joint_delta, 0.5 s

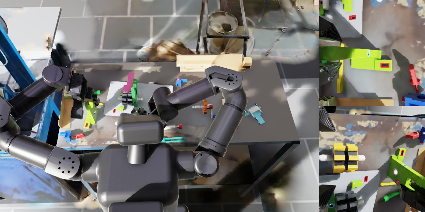R joints 65 -149 -72 -141 -107 43 -38, 304 58 92, 39 46 -80, 92 -11 38, 94. L joints -109 68 -101 -112 -19 -51 -71, 415 257 108, 26 -3 -97, 11 99 0, 39. Camera -323 -65 1276, 52 -1 -85, -2 -100 0

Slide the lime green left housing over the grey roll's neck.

R500500500500500500500501 L510494497509488501511463
